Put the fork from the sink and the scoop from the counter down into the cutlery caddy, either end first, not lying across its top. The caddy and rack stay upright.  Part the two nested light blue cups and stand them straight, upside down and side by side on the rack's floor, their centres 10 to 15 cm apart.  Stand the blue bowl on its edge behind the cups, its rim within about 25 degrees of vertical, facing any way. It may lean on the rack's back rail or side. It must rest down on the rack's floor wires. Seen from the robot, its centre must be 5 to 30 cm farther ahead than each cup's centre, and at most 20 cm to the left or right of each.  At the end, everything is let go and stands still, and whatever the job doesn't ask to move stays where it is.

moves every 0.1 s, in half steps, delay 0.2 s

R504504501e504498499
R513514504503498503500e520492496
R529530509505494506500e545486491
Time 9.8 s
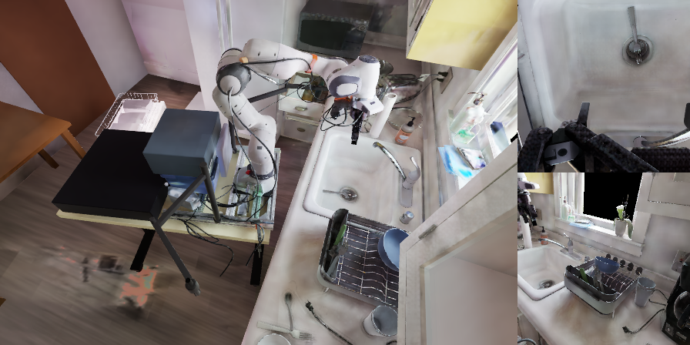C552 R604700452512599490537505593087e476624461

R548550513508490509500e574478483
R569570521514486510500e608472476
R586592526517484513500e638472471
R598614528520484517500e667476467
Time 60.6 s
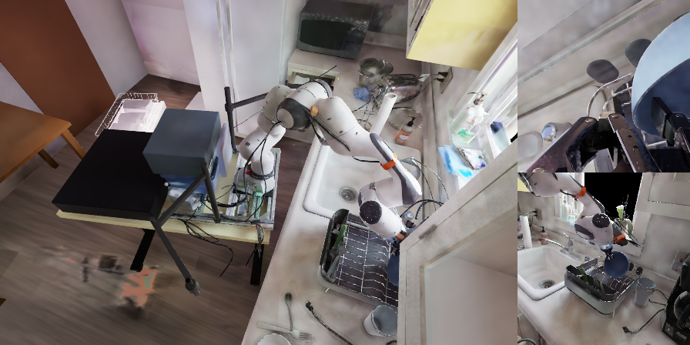C552 R644735346569572500449549430034e536633425

R504500499
R504500499
R504502499
R477476499
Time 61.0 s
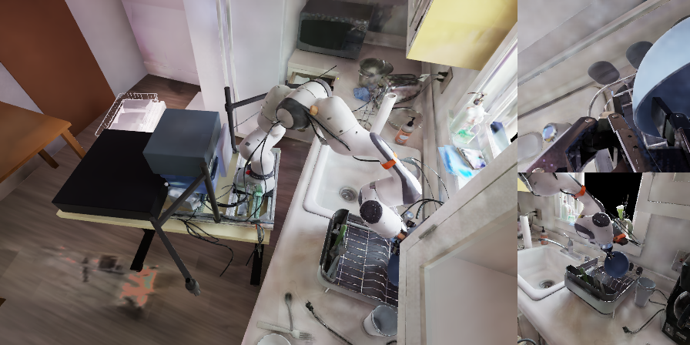C552 R644735346569572500449549429034e535632426

R452450500499498502500
R444448498488486505500
R443454501479476506500
R447472503472466508500
R450490499467462511500
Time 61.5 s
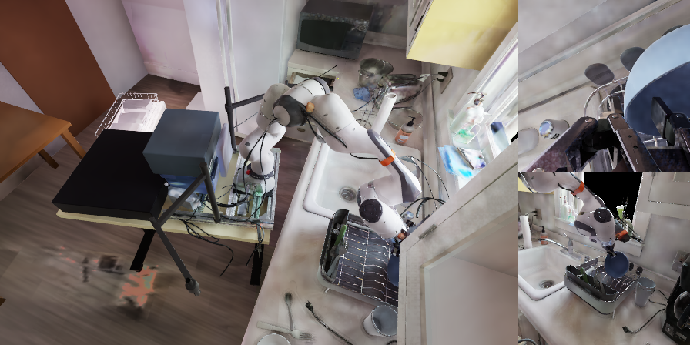C552 R640728343568573499452543424034e533631427

R450502491465460510500
R450506485465458512500
R450508480465458512500
R449508476465458512500
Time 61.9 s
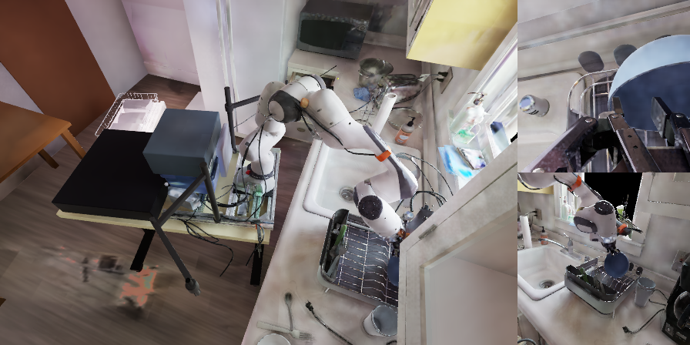C552 R634727340564577497466525409034e530629428

R452506473465458510500
R454506471465458510500
R457506470464458510500
R459506469463458512500
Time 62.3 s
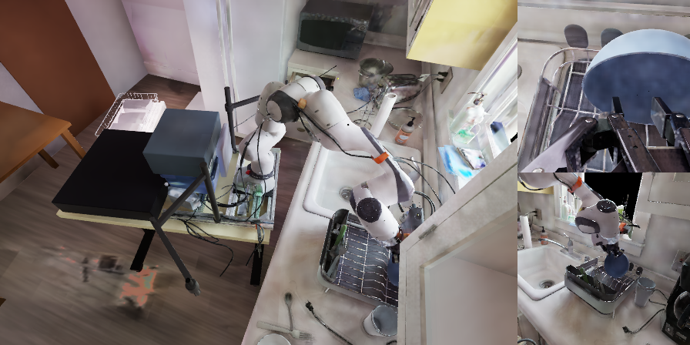C552 R627728335560580495485505401034e529629427

R462508466463458512500
R463508464463458512500
R467508458460458513500
R468508455460460513500
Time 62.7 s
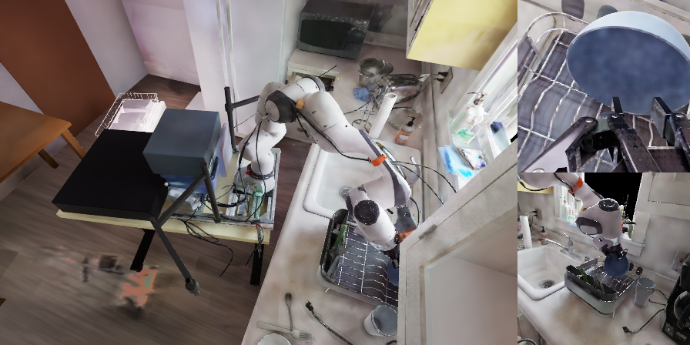C552 R621729330556583493507486401034e528629426

R471510451460460513500
R473510450460460513500
R474512448460460513500
R475514446460460515500
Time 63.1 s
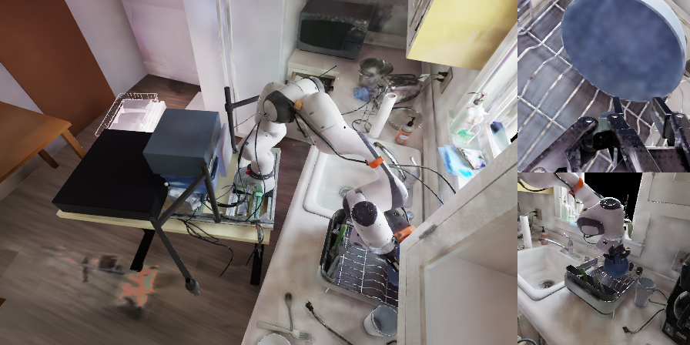C552 R616729325552584488529470409034e527629426

R475514444460460515500
R475514444460460515500
R476514442462460516500
R476514442461460517500
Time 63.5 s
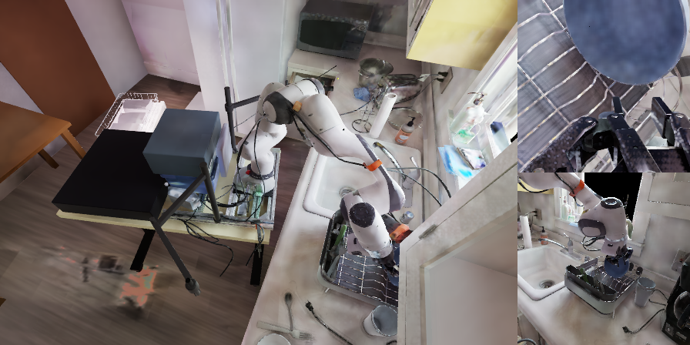C552 R612730320550585484547458422034e527629424

R476512442463458518500
R476512442463458518500
R476512441463458518500
R477512439463458520500
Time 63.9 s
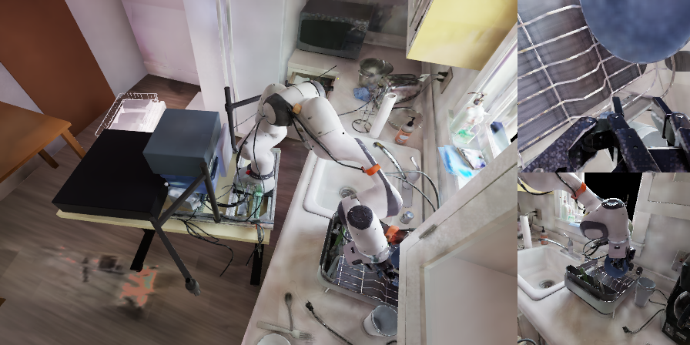C552 R608730313547586478565450443034e527630423

R477512439463458520500
R479512439464458521500
R481512440464458521500
R481512440464458521500
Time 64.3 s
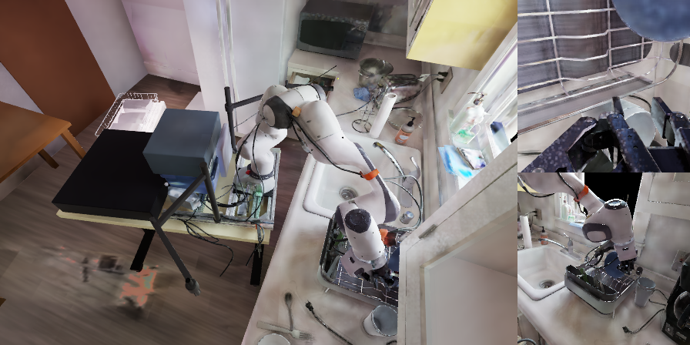C552 R602731305543586473582450470034e528631420

R483512438466458521500
R485512439466458523500
R486512437466456523500
R488512438466456523500
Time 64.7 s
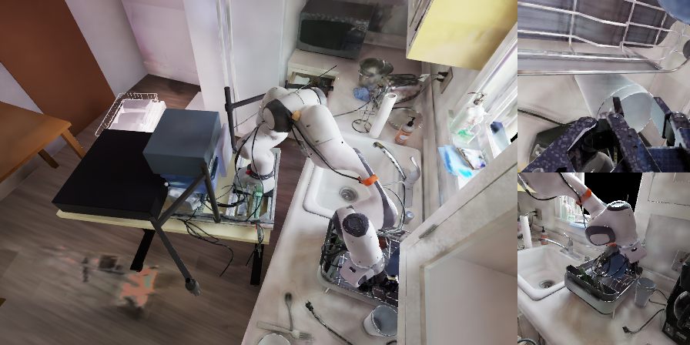C552 R598732298539586468590457496034e528633417

R490512438468456524500
R490512436467458526500
R494514438469458526500
R497514441472462525500
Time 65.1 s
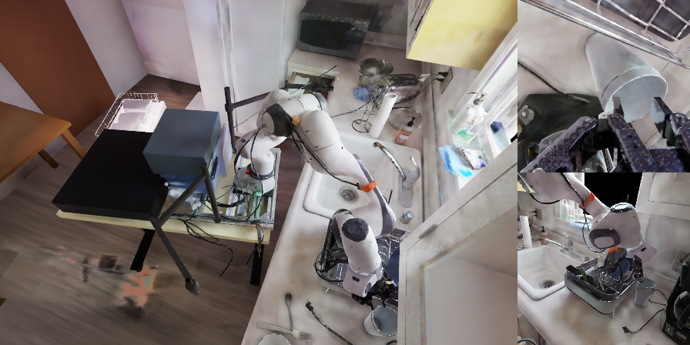C552 R594732291536586463593471522034e528635414

R503514451478470518500
R503512455481474515500
R506512460481478513500
R505510462483480514500
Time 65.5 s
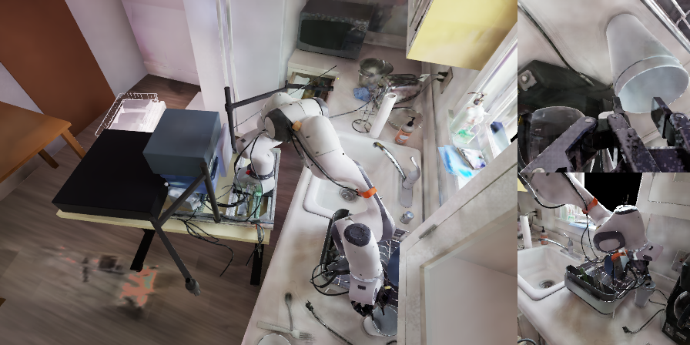C552 R593733286533586460591483538034e529637411

R505510464484482512500
R504510466486482510500
R504510466486484510500
R504510468487486509500
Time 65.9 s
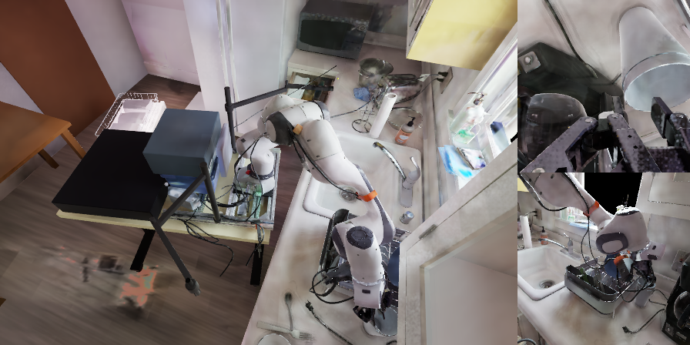C552 R592734283531585458588492548034e530639409

R504510472489490507500
R505508478493492504500
R506508481493496502500
R505506483494496500500
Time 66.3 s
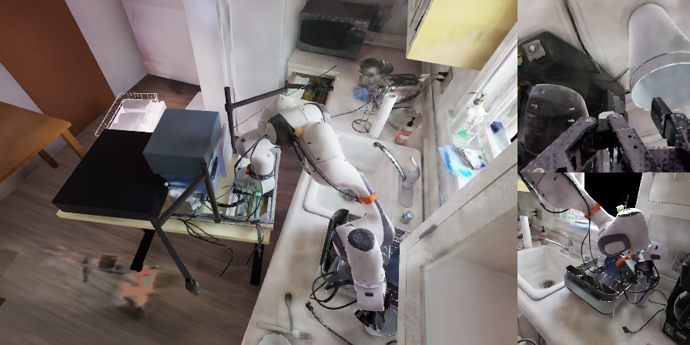C552 R592734280529585456585498553034e531640408

R505506485494498500500
R505506485
R504506487
R505506491
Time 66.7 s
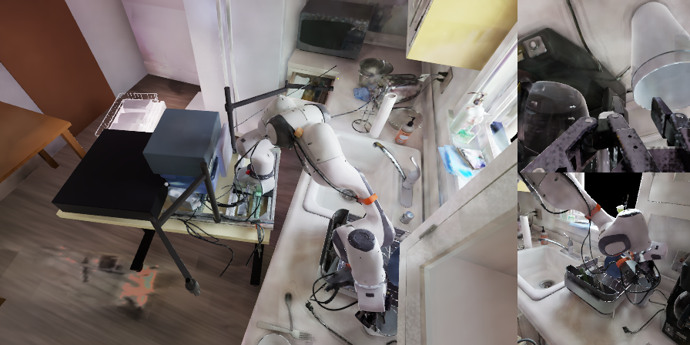C552 R592734280529585455584499554034e531640408

R504502495
hold
hold
hold
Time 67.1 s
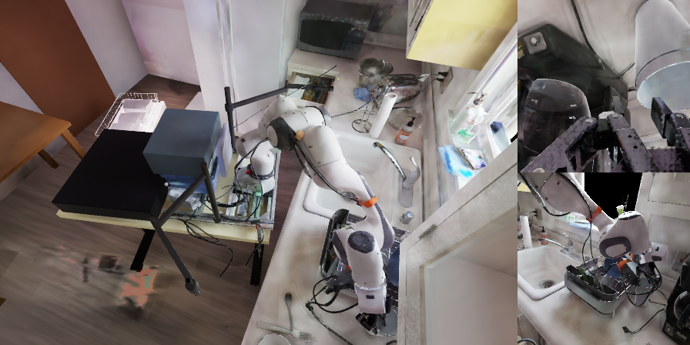C552 R593735278529584454584500554034e531641407

hold
R499500504
R499500504
R499500504
R499500504
R499500504
R499500504
R505522506
R510546507
R511558504
R511562497
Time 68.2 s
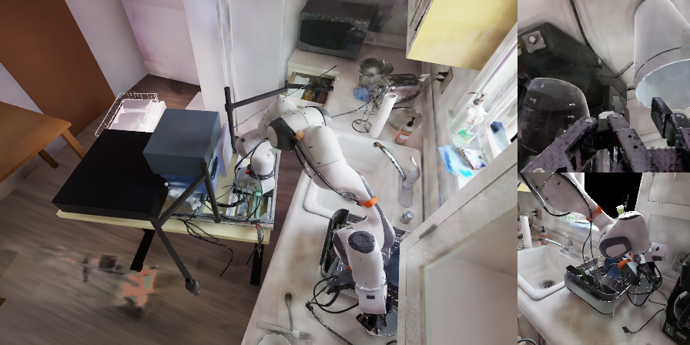C552 R594736278530584454584500554034e532642406

R507552492
R505540489
R504522489
R505510489
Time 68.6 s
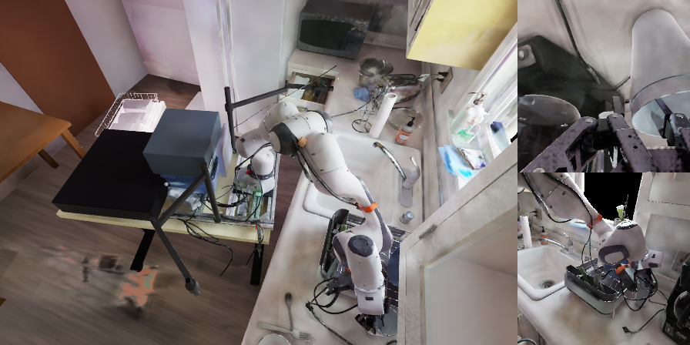C552 R595745279529584455584501554034e533645404

R505502491
R505500491
R505500491
R504502493
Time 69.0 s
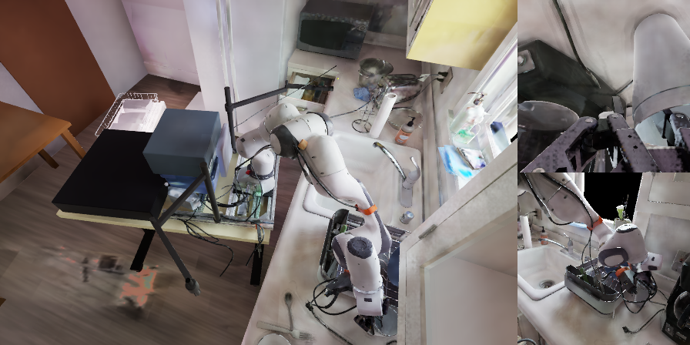C552 R595746279529584454584501554034e533646403

R504502495501500498467
R503502497501500498467
R502502499501500498470
R500500500500500500480
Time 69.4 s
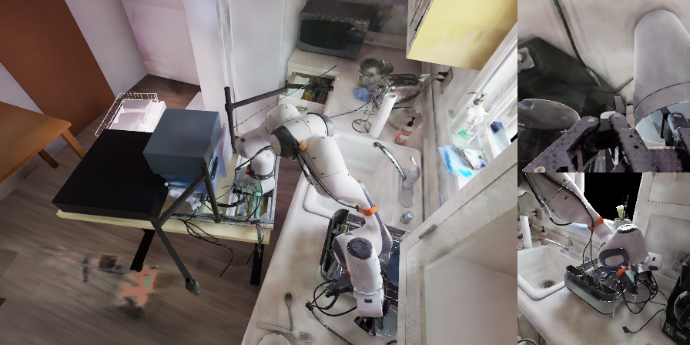C552 R595746278530584454584500554021e534646402

R500500500500500500490
R499500502500500500493
R499500502500500500493
R499500502500500500493
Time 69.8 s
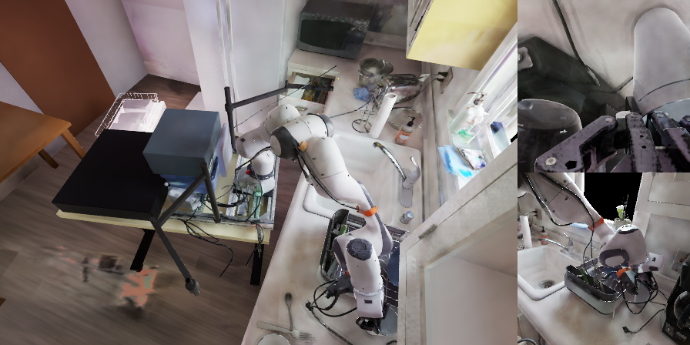C552 R595746277530584454584500554007e533646403

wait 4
R489456503
R479412506
R479414506
R479430513
R482460518505498504493
R485486521507498504493
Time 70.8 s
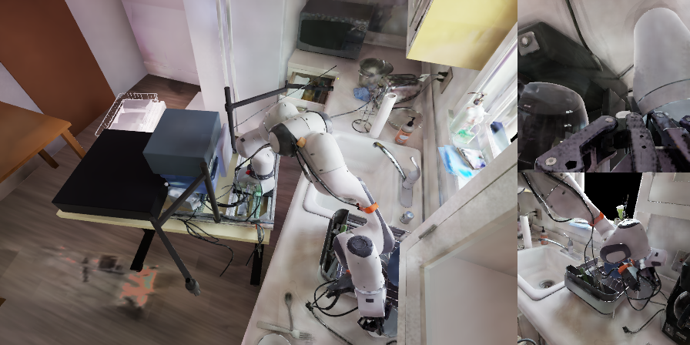C552 R595737276531582452584500554007e532644404

R485496521507498504493
R486498519507500504493
R487494517
R490492514
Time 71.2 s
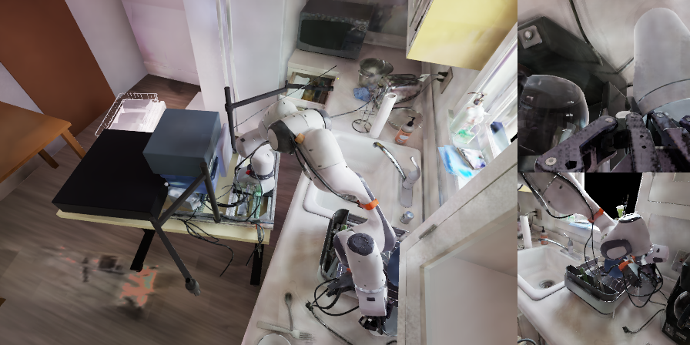C552 R594736276531583453584499554007e531643405

R495492511
R500496508
R503500503
R502502501
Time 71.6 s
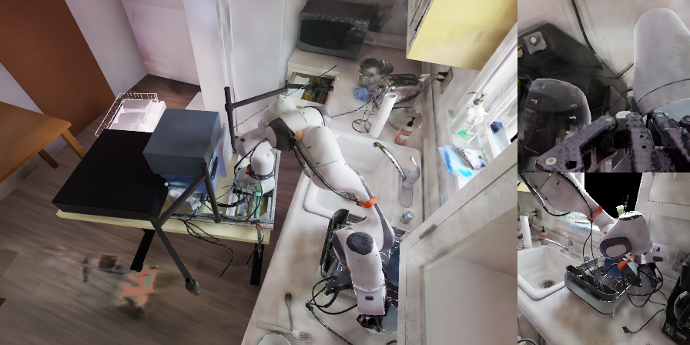C552 R592735278530584455584499555007e531641406

R503502497
R501502496
R502500494
R502500494
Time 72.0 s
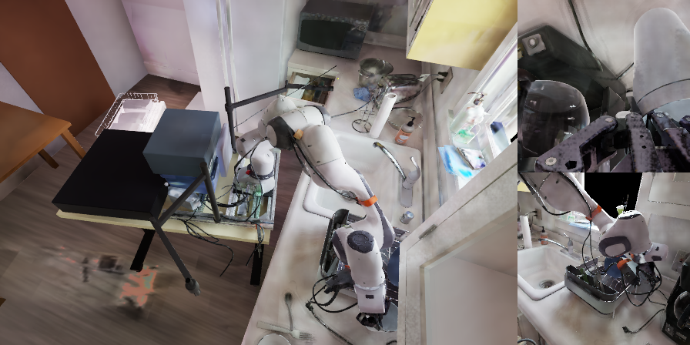C552 R592735279530584455584499554007e531641407

R502500494
R502500494
R502500494
R502500494
R496488499493486508493
R489476503487470515493
R481468509483460522493
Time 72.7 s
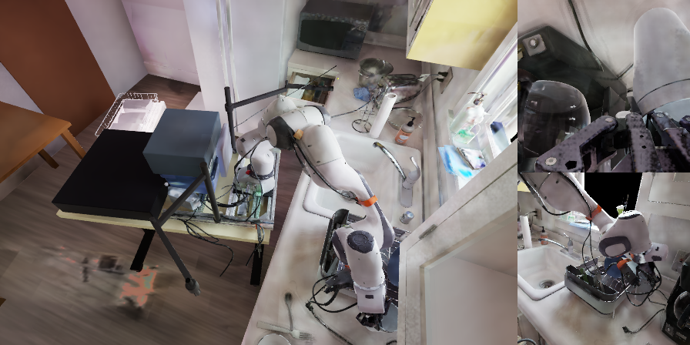C552 R592735279530584455584500555007e530641407

R473464515482454526493
R467468526481454530493
R466472536482452532493
R468476543483454535493
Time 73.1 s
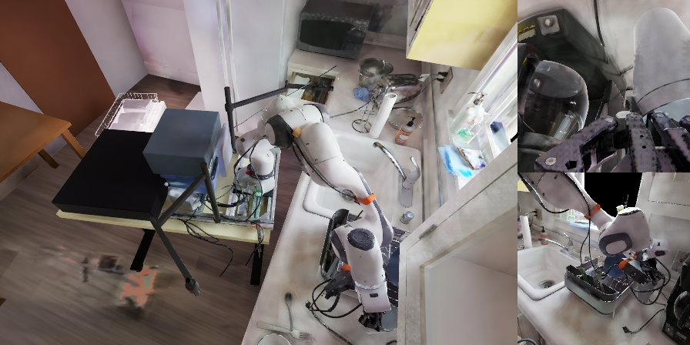C552 R590731278528584453571516569007e529639408

R471478548483454535493
R473480548483456537493
R472480550482456538493
R478480552482456538493
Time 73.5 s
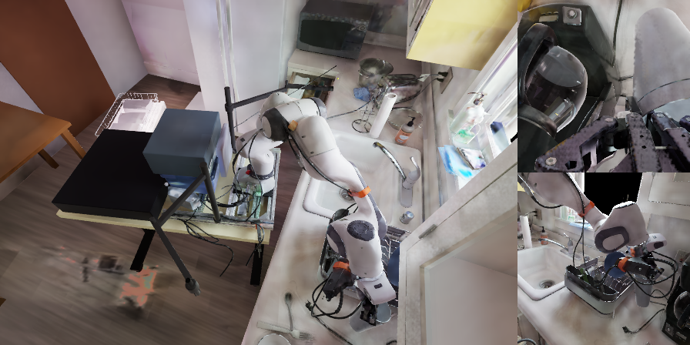C552 R587729282524584452553530579007e527636412

R486480554482456538493
R493478556482458538493
R497478558482458538493
R505478560484458539493
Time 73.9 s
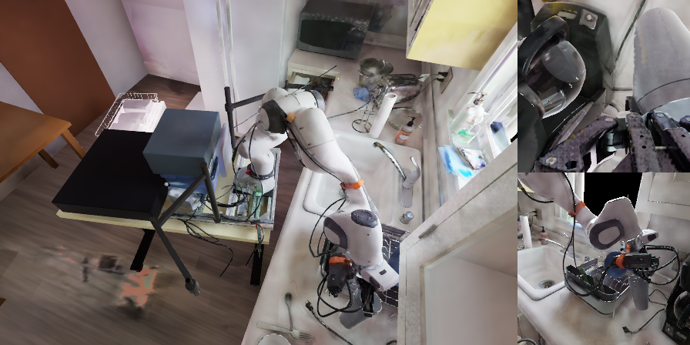C552 R584726288515584448525547584007e525632417

R509478561484460539493
R516478565486462540493
R519480568486464540493
R526480573488466540493
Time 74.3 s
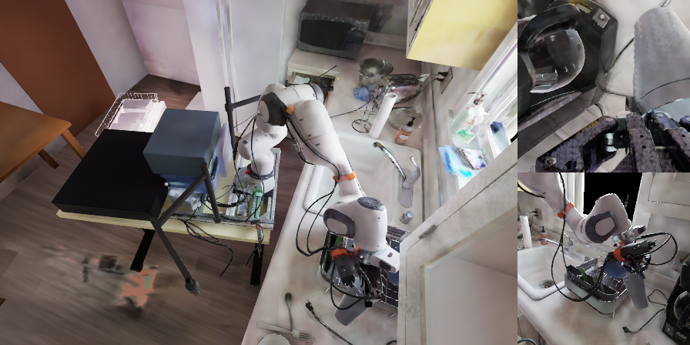C552 R585724293509582443500557582007e525630422

R530482574487466542493
R537484578487468542493
R541488579489468543493
R545494585489468543493
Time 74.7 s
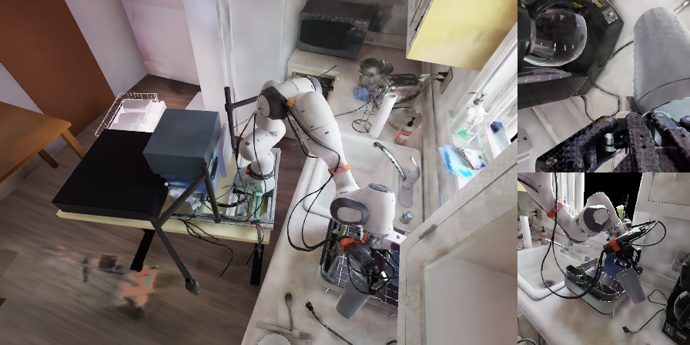C552 R590722303500578437469560574007e524627428

R548500590489468543493
R533500569493478531493
R532508573493480529493
R531512576493478531493
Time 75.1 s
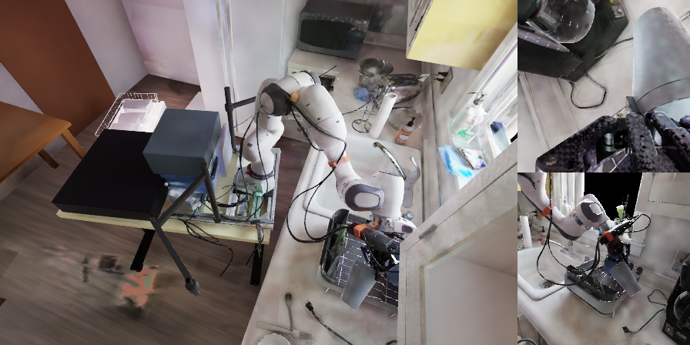C552 R597722314494573432446555564007e525626432

R528514571494480527493
R532522581494478525493
R530528587494476527493
R527532590496476528493
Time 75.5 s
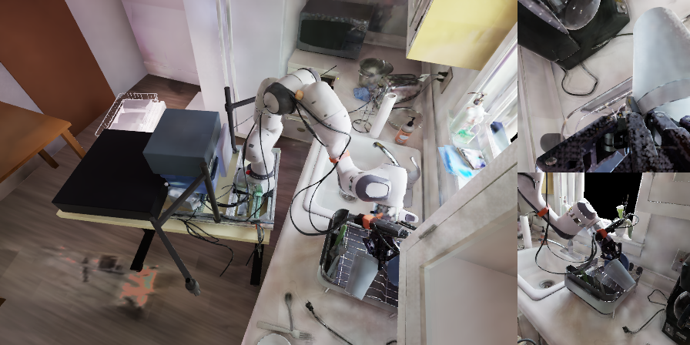C552 R602724322490569428433549556007e527626434

R522540592496476526493
R519544594496474526493
R515548595496474526493
R509536574499480518493
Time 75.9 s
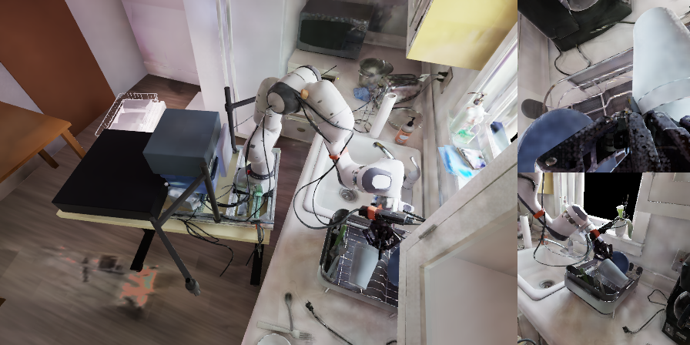C552 R606730333490565425421540546007e528626436

R506542571500478519493
R505548566500474519493
R503554566500472521493
R503546557501478517493
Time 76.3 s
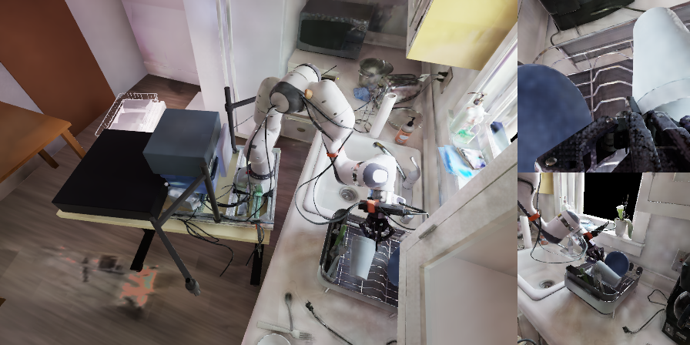C552 R607737343492563423413533536007e530626438

R506548544502482513493
R507546531503486511493
R508548523501488509493
R509548519502488507493
